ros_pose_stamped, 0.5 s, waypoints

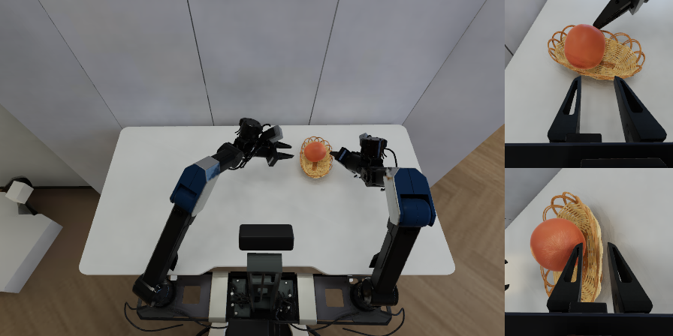R 459 -264 61, 69 43 -59, -12 -74 -67, 28. L 443 -91 107, 17 -91 -37, -98 -18 1, 38. Camera -118 13 925, 52 2 -86, 2 -100 -2
right_pose: {position: {x: 0.4594, y: -0.2643, z: 0.0614}, orientation: {x: -0.872, y: 0.184, z: -0.328, w: 0.313}}
right_gripper: {position: 0.0277}
left_pose: {position: {x: 0.4431, y: -0.0911, z: 0.1073}, orientation: {x: 0.637, y: -0.528, z: 0.429, w: 0.361}}
left_gripper: {position: 0.0383}

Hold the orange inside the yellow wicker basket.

right_pose: {position: {x: 0.4582, y: -0.2731, z: 0.0819}, orientation: {x: -0.872, y: 0.185, z: -0.328, w: 0.314}}
right_gripper: {position: 0.0283}
left_pose: {position: {x: 0.4432, y: -0.0834, z: 0.1149}, orientation: {x: 0.633, y: -0.530, z: 0.434, w: 0.361}}
left_gripper: {position: 0.0377}
